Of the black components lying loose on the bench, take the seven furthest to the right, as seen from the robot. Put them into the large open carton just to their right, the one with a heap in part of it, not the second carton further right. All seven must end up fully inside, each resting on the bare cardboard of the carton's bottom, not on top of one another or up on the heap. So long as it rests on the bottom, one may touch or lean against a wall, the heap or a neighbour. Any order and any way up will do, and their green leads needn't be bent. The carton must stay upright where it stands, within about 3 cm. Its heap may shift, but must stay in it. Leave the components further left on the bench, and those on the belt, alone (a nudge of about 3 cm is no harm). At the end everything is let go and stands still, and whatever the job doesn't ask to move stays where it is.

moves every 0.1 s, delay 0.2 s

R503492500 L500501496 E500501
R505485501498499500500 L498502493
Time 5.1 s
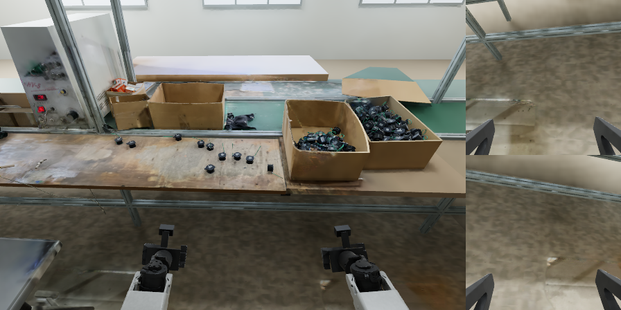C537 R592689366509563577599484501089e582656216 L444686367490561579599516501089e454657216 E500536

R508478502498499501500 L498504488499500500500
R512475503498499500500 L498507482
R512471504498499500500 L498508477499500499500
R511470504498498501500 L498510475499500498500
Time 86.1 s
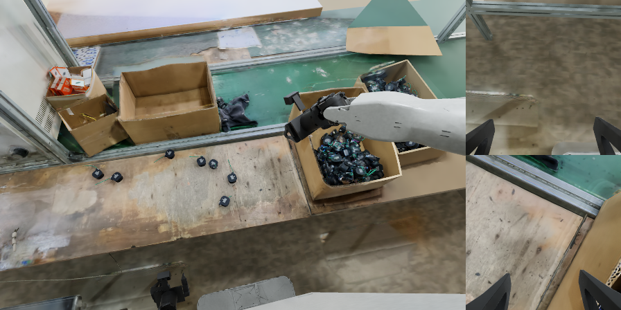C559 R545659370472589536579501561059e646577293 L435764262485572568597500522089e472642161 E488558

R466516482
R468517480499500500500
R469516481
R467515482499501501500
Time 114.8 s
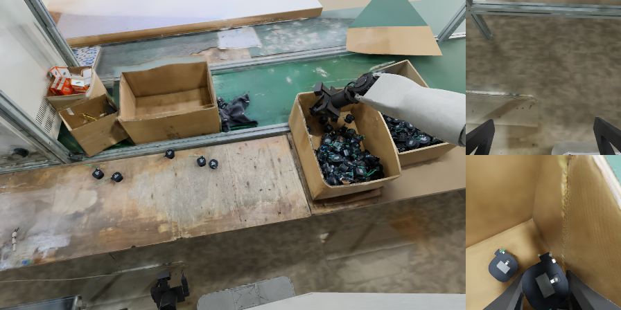C559 R578679409450582527529486595036e633589299 L435764262485572568597500522089e472642161 E488558

R500527500
R499521500
R499516500
R499513499
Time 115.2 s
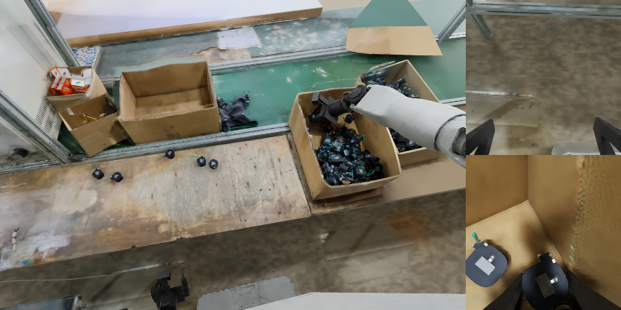C559 R580692410450582528530486594036e626595301 L435764262485572568597500522089e472642161 E488558

R498507498500500500514
R499504497500500500509
R500502497499499500508
R500501498
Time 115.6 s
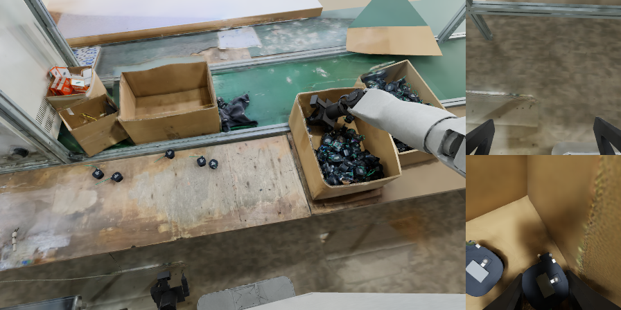C559 R580695410450582528530486594040e622597302 L435764262485572568597500522089e472642161 E488558

hold
hold
R499489497
R499477496
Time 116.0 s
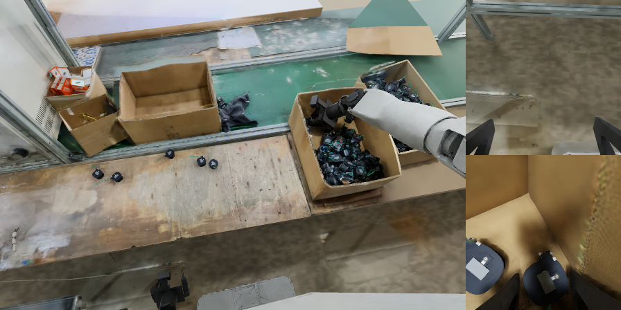C559 R580696410450582527530487594044e623597301 L435764262485572568597500522089e472642161 E488558

R505462494499502499500
R513450496499504499500
R524447492497509499500
R531451487495513499500
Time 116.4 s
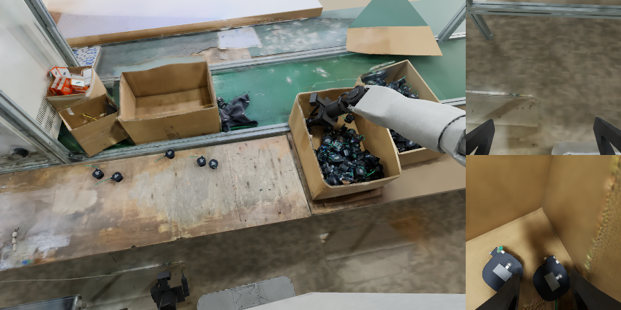C559 R578687407450583525529489595044e630592299 L435764262485572568597500522089e472642161 E488558

R533454482493516498500e542465479
R530453482492516498500e537465480
R522448487494513499500
R515445496496511501500
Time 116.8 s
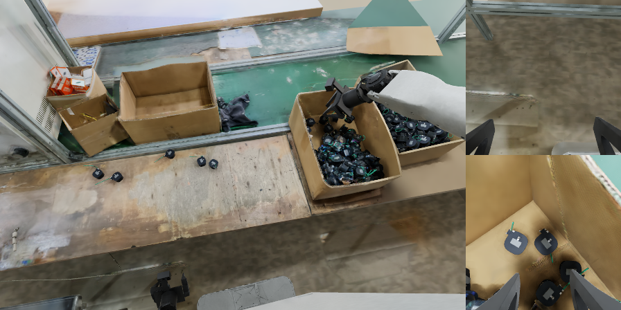C559 R588670401457586527547496588044e645581292 L435764262485572568597500522089e472642161 E488558

R508467497498506500500
R504489499
R501503497
R500504497
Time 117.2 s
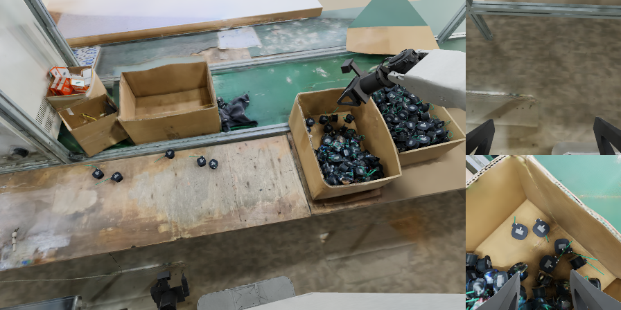C559 R593652400460587529558499582044e653573288 L435764262485572568597500522089e472642161 E488558

hold
hold
hold
R489499496500500500517
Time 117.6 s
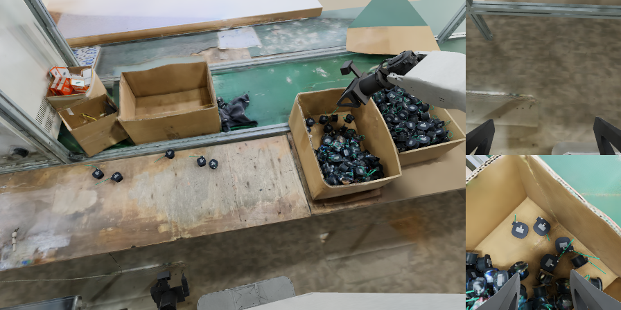C559 R593653399461587529558499582044e653573287 L435764262485572568597500522089e472642161 E488558

R478498493500500500517
R466498489500499501510
R463498489
R463499488
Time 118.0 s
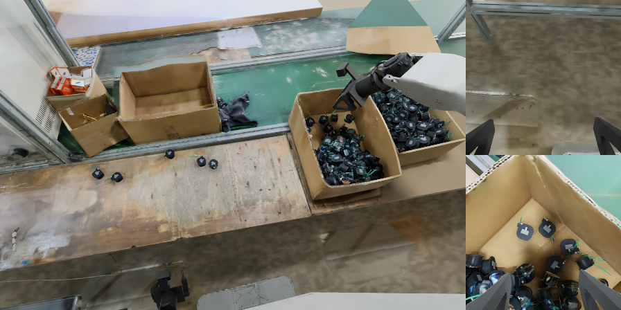C559 R588654397461588529558499581059e653573288 L435764262485572568597500522089e472642161 E488558

R464500487
R464500487
R464499488
R463499488e492498509
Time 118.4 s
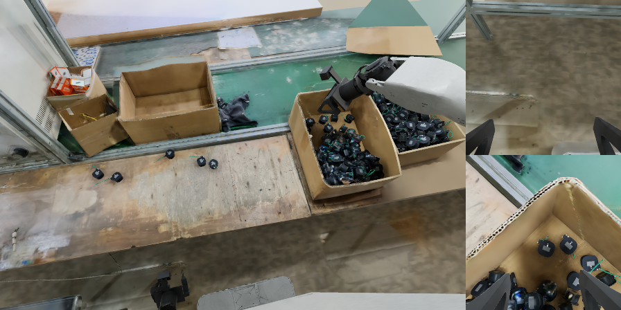C559 R574653393461587529558499581060e651575289 L435764262485572568597500522089e472642161 E488558

R463500488e492497510
R463496490500500500500
R463491494
R462497490499501500500
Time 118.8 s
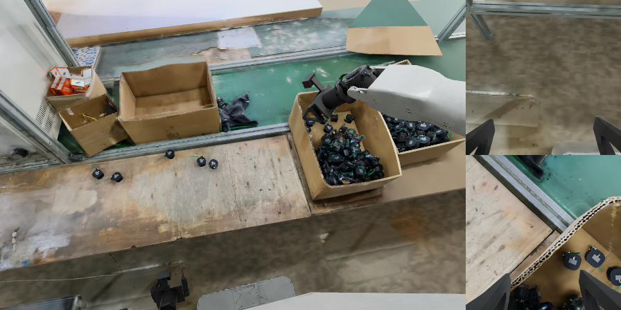C559 R561656387461588528558500581060e648576292 L435764262485572568597500522089e472642161 E488558

R464503487498502499500
R463507486497502498500e483502515
R462508485497502498500e482500517
R463503491498503498500
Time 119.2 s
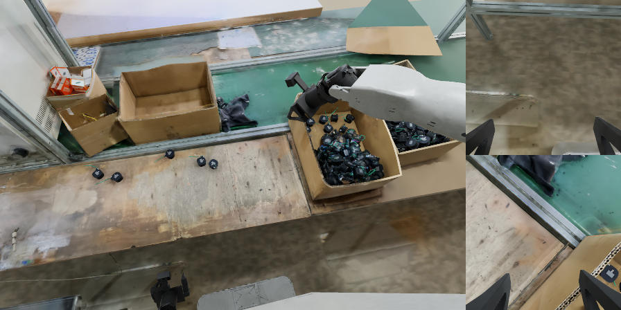C559 R547655384463588529561499579060e643579296 L435764262485572568597500522089e472642161 E488558

R461497496500504499500
R463505491498503499500
R464514484496503499500e477500517
R466519483496503498500e476496519
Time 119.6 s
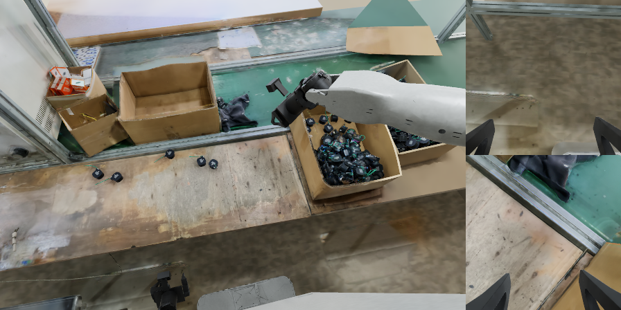C559 R534656382468590530566499575060e635582301 L435764262485572568597500522089e472642161 E488558

R465509492499504498500
R461498501501504500500
R462504495499503500500e471501516
R465514488497503499500e472500516
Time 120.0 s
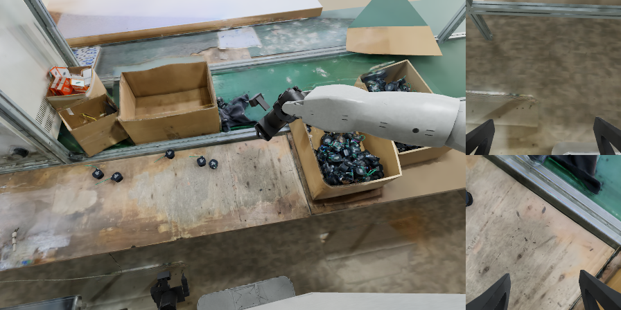C559 R522664374473593526570500572060e626584306 L435764262485572568597500522089e472642161 E488558

R467514489498503498500
R464507495
R463509492500501501500
R466514489e472507508
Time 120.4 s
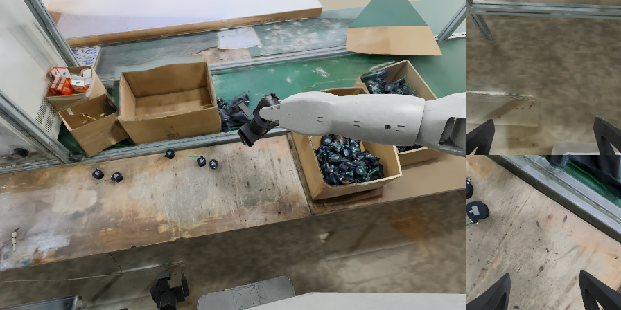C559 R509670370477594525573500569060e615587311 L435764262485572568597500522089e472642161 E488558

R468517487e472507507
R467514490
R465510493
R468511492
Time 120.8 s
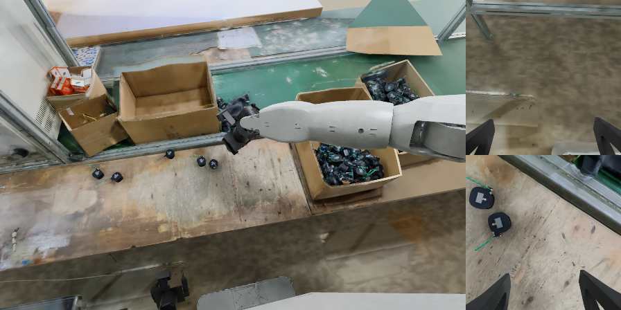C559 R497676366477594524573501568060e604591314 L435764262485572568597500522089e472642161 E488558

R479509493
R485509494
R488509497
R489509498
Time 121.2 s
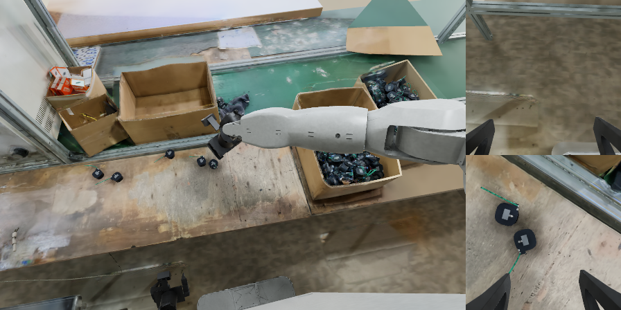C559 R485679363476594524573501569060e595595314 L435764262485572568597500522089e472642161 E488558

R489507496
R490505497
R493504499
R494504499
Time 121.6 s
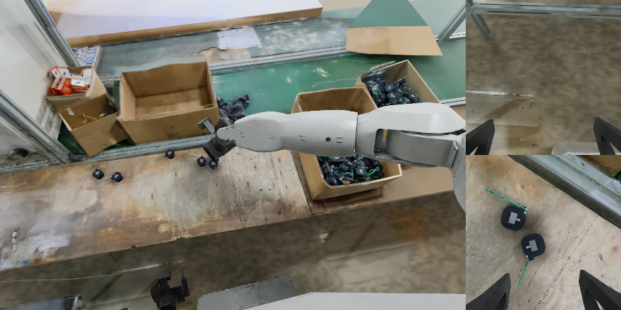C559 R481683362476594524573501568060e591597314 L435764262485572568597500522089e472642161 E488558

R494504499
R494504498
R495503499
R498501500
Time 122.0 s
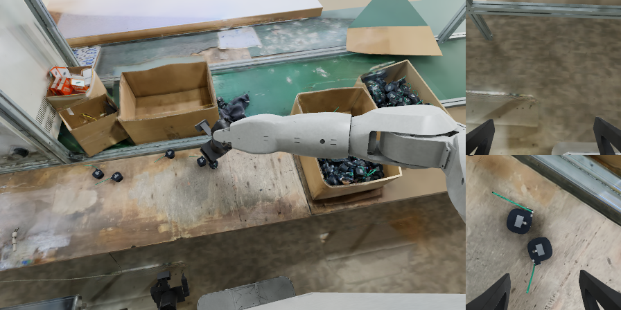C559 R479684361476594524573501568060e589598314 L435764262485572568597500522089e472642161 E488558

hold
R500499502
hold
R501499502
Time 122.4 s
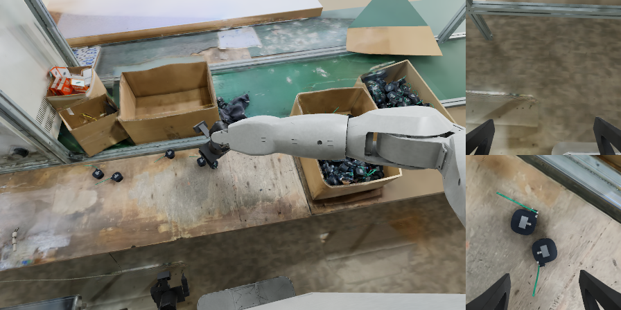C559 R478685360476594524573502568060e587598314 L435764262485572568597500522089e472642161 E488558

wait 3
R498509503500503500491
R495519505500506500491
R495529502499509500495
R494533498499509500500
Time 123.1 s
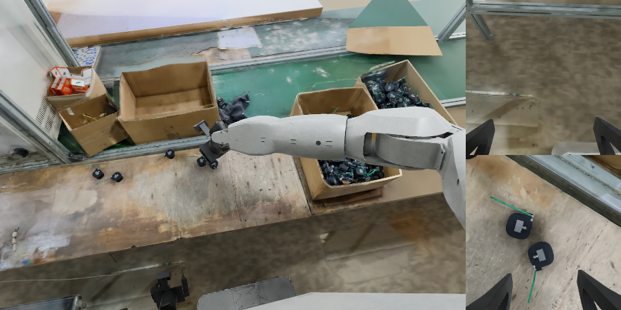C559 R478687363477594526576501566054e586600313 L435764262485572568597500522089e472642161 E488558

R495531496498506500500
R497527496e487517488
R498519498e492514489
R499517498
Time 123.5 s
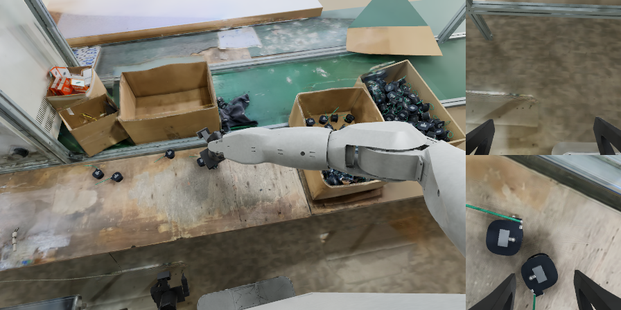C559 R477700363480594528582500558051e580606310 L435764262485572568597500522089e472642161 E488558

R500514497
R500509498
R498503499500500500460
R497500499500500501460
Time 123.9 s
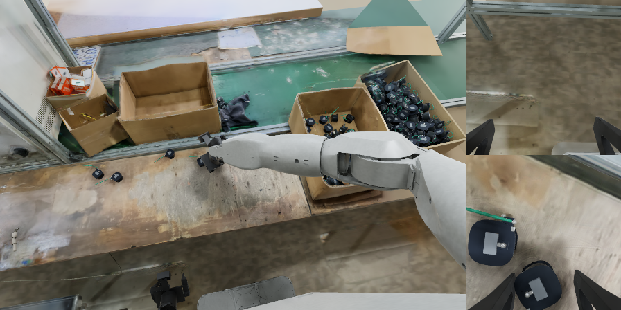C559 R477706363481594527582500557051e577610307 L435764262485572568597500522089e472642161 E488558

R498498500500500501464
R499498500500500500465
R500499500500500500465
R499498499
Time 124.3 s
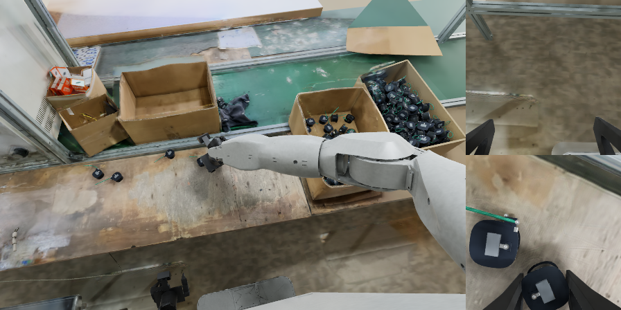C559 R476707363480594527582501557036e577610307 L435764262485572568597500522089e472642161 E488558

R500488500
R500479500
R500465500
R501453504
R500449506
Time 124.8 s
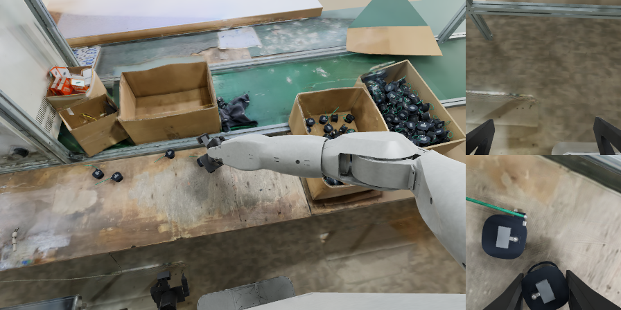C559 R476703361480594527582501557036e579609307 L435764262485572568597500522089e472642161 E488558

R501451505
R501472502
R501490501e503490506
R502498501e500492504
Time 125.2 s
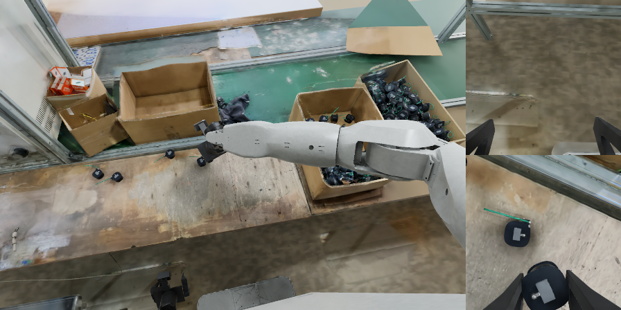C559 R476685363480594528582501557036e584604310 L435764262485572568597500522089e472642161 E488558

hold
R499496502
R499496502
R500497501
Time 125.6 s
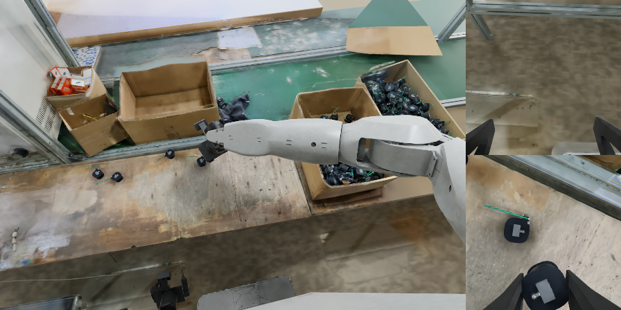C559 R477685362481594527582500558036e585603311 L435764262485572568597500522089e472642161 E488558

R500498500
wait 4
R509492502
R518484505500501500490
R534474510500503500490
R543466515500504500490e541470508
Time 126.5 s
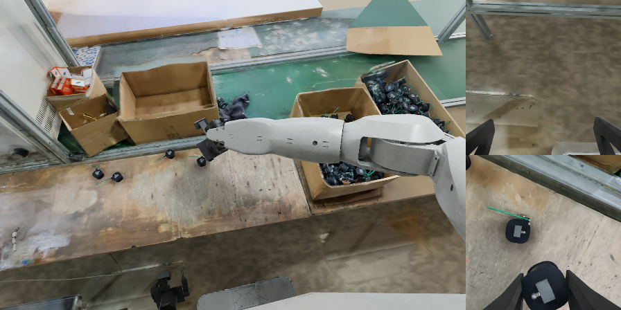C559 R477683362480594527582501557036e587601312 L435764262485572568597500522089e472642161 E488558

R549463516500504501490e545464508
R549459519501504501490
R546462518501505501490
R543468513500504500490
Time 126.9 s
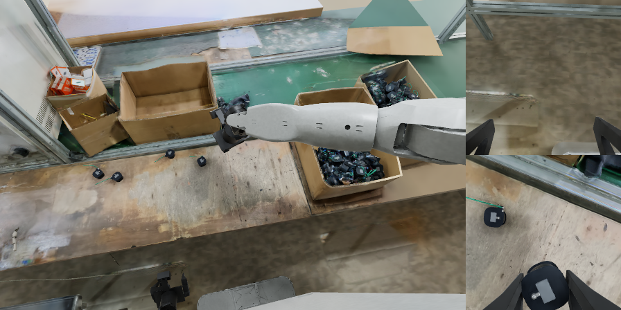C559 R493672366480594526584503554036e601592314 L435764262485572568597500522089e472642161 E488558

R538475509499503500490e532473498
R533479507499503501490e528474498
R532477510500503501490
R530476511501503501490
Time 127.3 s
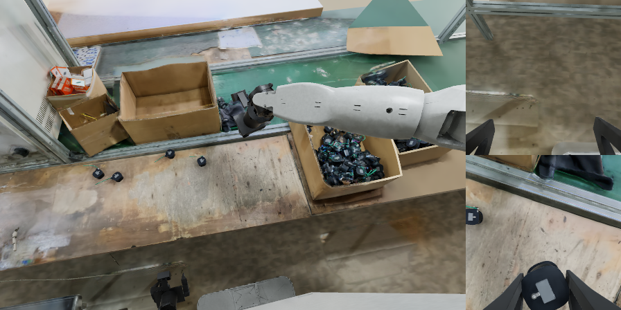C559 R509661371481594527587504548036e615584313 L435764262485572568597500522089e472642161 E488558

R534481510500503501490
R535485508499503501490
R536488508499504500490
R536489509500504500490
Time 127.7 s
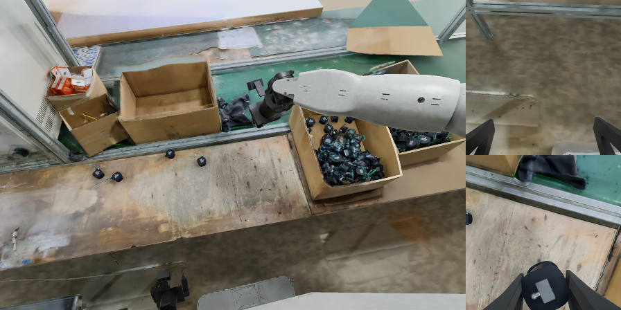C559 R520653375480594528589506545036e624577311 L435764262485572568597500522089e472642161 E488558

R535491508500503501490
R536493508499503501490
R538496509499503500490e520487488
R538496510500503500490e519488488
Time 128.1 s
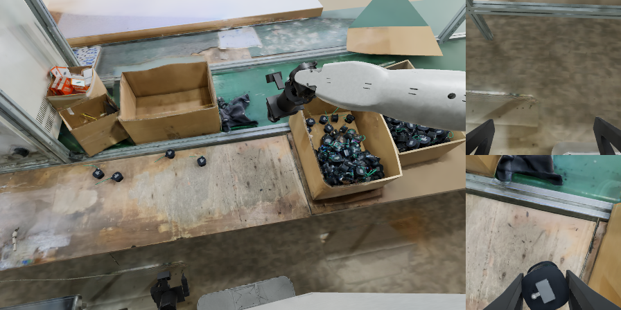C559 R533650378479594528591508540036e633574306 L435764262485572568597500522089e472642161 E488558

R538495512501503500490
R539497511500504500490
R539500509499504500490
R538500509499503500490
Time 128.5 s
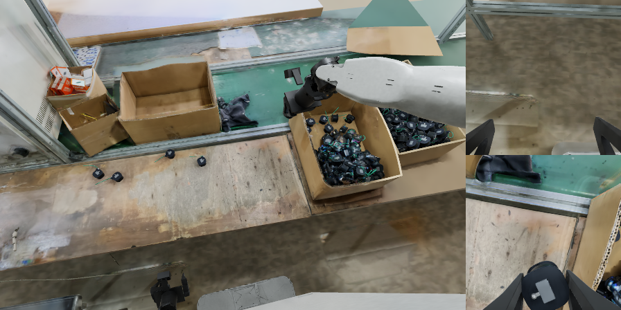C559 R546649381479594528593510536036e640571302 L435764262485572568597500522089e472642161 E488558

R538502509500503500490
R539503509500503500490
R538508508500503500490
R537513507499503500490
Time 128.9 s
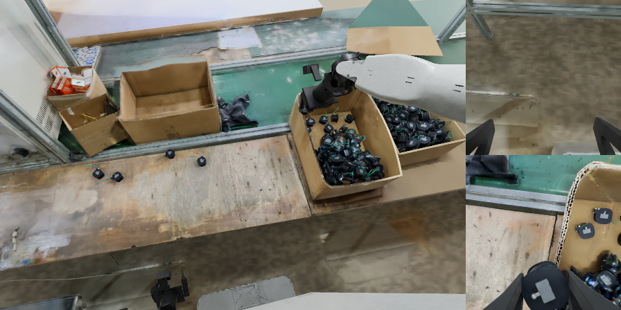C559 R559648385479593529594512532036e646569297 L435764262485572568597500522089e472642161 E488558

R530522505499503500490
R524529503499503500490
R515536500499503500490
R507538498499503500490
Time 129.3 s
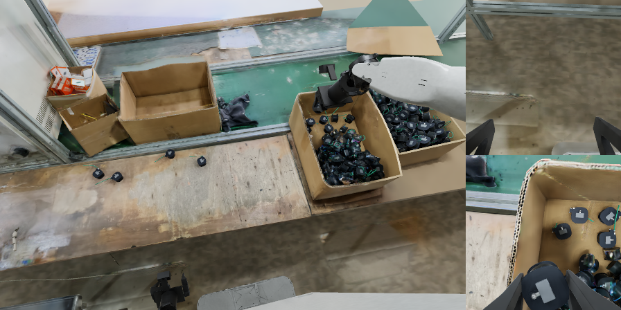C559 R572653390478593530595513528036e649569294 L435764262485572568597500522089e472642161 E488558

R500538497
R498537497499501500490
R498538497499502500490
R500538498
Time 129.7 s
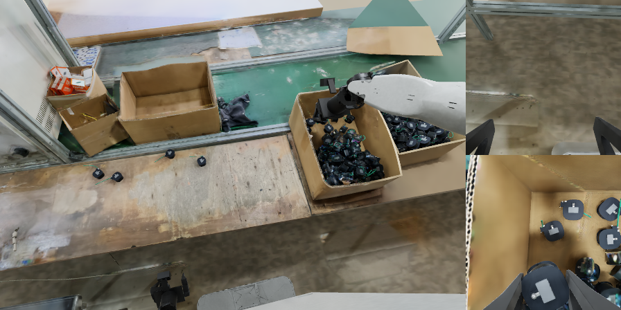C559 R575667390479593530596514524036e647574294 L435764262485572568597500522089e472642161 E488558

R500538497499501500490e489523500
R500538497e488524499
R500539495
R501539493
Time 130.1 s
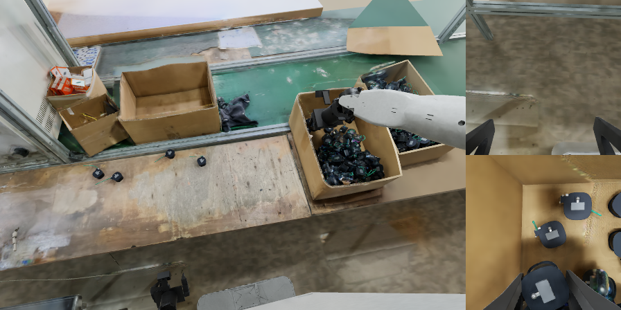C559 R575680391479593531597515522036e643580295 L435764262485572568597500522089e472642161 E488558

R499528495
R499521498
R499515499
R500511500e495511497
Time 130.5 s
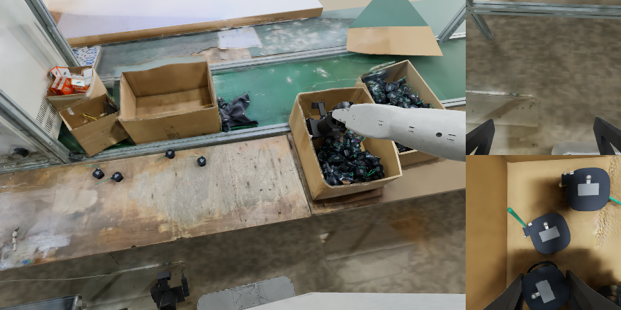C559 R575694389479593529597515521036e639587295 L435764262485572568597500522089e472642161 E488558

R501507498500500500514e498508496
R502508494499500500508
R502506494499500499507
R502503497
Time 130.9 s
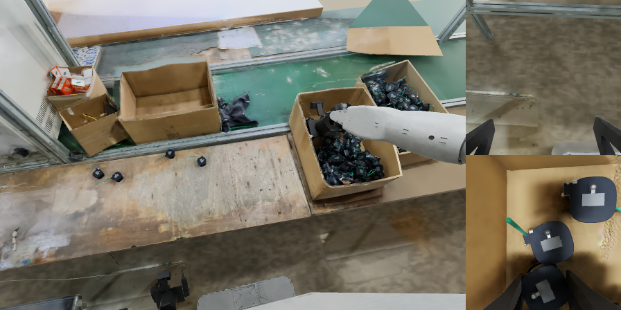C559 R574695391478592531596515521040e637589295 L435764262485572568597500522089e472642161 E488558

R503503496
R502503496
R503491497
R504480498
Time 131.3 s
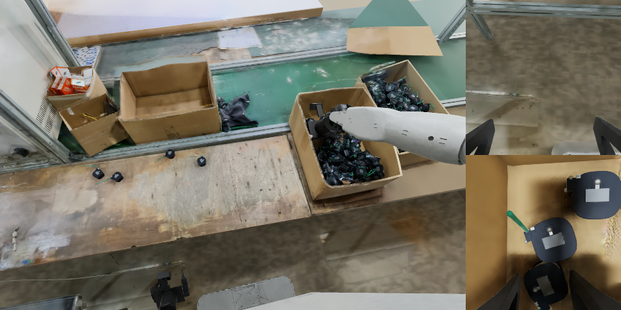C559 R574696390478593531596516521043e637589295 L435764262485572568597500522089e472642161 E488558

R507462500500499500500
R511449505502498499500
R519441511506494498500
R526444512509491497500
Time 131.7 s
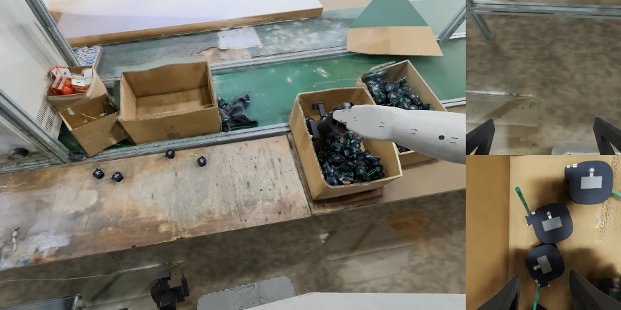C559 R576690387480593529596514523043e641586293 L435764262485572568597500522089e472642161 E488558

R529446509510489496500
R527446505510488496500
R519447504509490497500
R514448505508492498500
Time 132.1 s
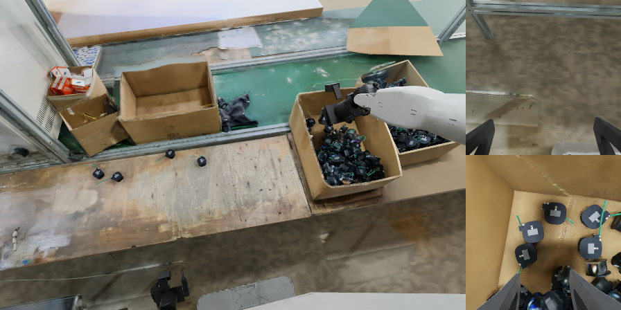C559 R584669391479590537593506537043e651575289 L435764262485572568597500522089e472642161 E488558

R508468503504496499500
R502485502
R498495501
R498499499
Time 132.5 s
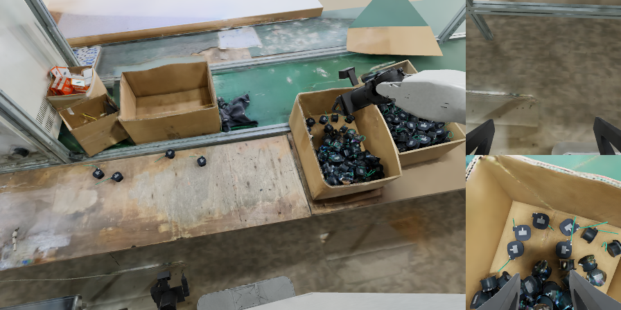C559 R589654392478587543589500546043e657568284 L435764262485572568597500522089e472642161 E488558

R498498500
R498497500
R499497500
hold
